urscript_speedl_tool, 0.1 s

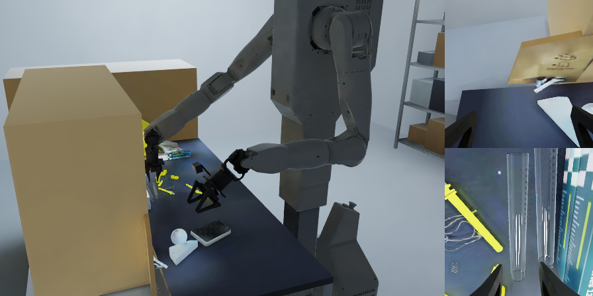R -322 812 1797, -1 100 0, -96 -1 -28, 33. L -90 644 1225, -72 59 -35, -34 14 93, 89. Base. Camera 869, 0 34 94, 100 0 0

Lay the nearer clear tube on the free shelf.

speedl(in_tool([-0.011, -0.001, -0.001, 0.00, 0.00, 0.00]), a=5) # right
rq_move(158) # right
speedl(in_tool([0.000, 0.000, 0.000, 0.00, 0.00, 0.00]), a=5) # left
rq_move(2) # left
set_base([0.000, 0.000, 0.00])
